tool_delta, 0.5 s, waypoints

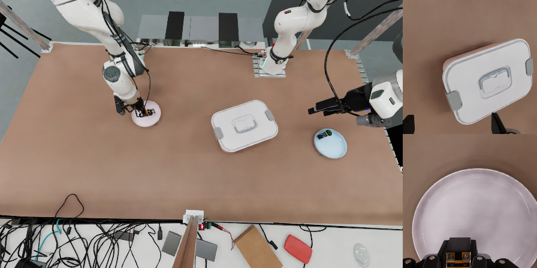R -342 870 436, 5 100 0, -33 2 94, 29. L 453 551 278, -36 93 11, -93 -35 -8, 89. Camera 933, 0 95 33, 100 0 0

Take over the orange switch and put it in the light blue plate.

R419453368550467463471 L454581573449502508500
